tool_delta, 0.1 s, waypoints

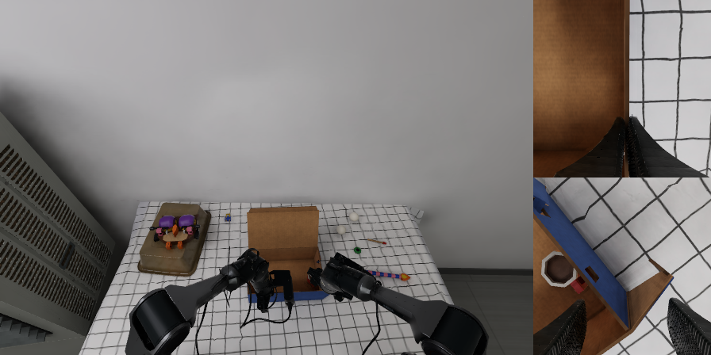R 203 839 301, 12 97 19, 83 1 -56, 56. L 6 848 283, 17 99 1, 4 1 -100, 3. Camera 936, 0 73 69, 100 0 0

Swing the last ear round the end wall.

R501499513500501494495 L496502510500498499497
